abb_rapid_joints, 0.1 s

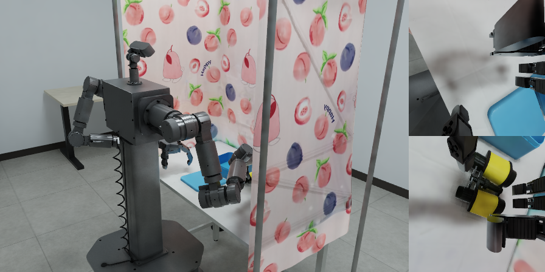R joints -88 69 -129 112 141 34 49, 516 -276 73, 1 11 -99, -97 26 2, 100, tips -59 -40 149, -91 -152 147, -68 -174 144, -6 -90 63. L joints 113 95 108 101 -45 -6 -120, 253 109 58, -18 -15 -97, 98 8 -20, 123, tips -62 50 146, -91 186 128, -71 215 121, -11 105 32. Camera -674 -1444 874, 55 76 -34, 81 -59 0
T_ROB_R: MoveAbsJ [-88.3,69.1,-129.3,111.9,140.9,34.0,49.1], vmax, fine, tool0;
T_ROB_R: g_MoveTo 99.7;
T_ROB_R: Set_thumb [-59.1,-39.6,149.4];
T_ROB_R: Set_index [-90.8,-152.1,147.3];
T_ROB_R: Set_middle [-67.9,-174.0,144.3];
T_ROB_R: Set_ring [-5.7,-89.9,63.1];
T_ROB_L: MoveAbsJ [113.5,94.6,107.7,100.8,-44.6,-5.7,-120.4], vmax, fine, tool0;
T_ROB_L: g_MoveTo 123.1;
T_ROB_L: Set_thumb [-61.8,49.6,146.1];
T_ROB_L: Set_index [-91.1,186.2,127.8];
T_ROB_L: Set_middle [-71.5,215.5,121.0];
T_ROB_L: Set_ring [-11.2,104.8,32.2];

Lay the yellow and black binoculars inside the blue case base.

T_ROB_R: MoveAbsJ [-89.8,70.6,-128.0,109.3,138.3,31.0,50.5], vmax, fine, tool0;
T_ROB_R: g_MoveTo 103.0;
T_ROB_R: Set_thumb [-59.1,-39.9,149.3];
T_ROB_R: Set_ring [-5.6,-90.1,63.7];
T_ROB_L: MoveAbsJ [113.4,94.7,107.9,100.5,-44.6,-5.6,-120.4], vmax, fine, tool0;
T_ROB_L: g_MoveTo 124.0;
T_ROB_L: Set_thumb [-61.1,50.0,145.8];
T_ROB_L: Set_index [-90.8,185.8,127.9];
T_ROB_L: Set_middle [-71.6,215.6,120.9];
T_ROB_L: Set_ring [-11.1,104.8,32.2];
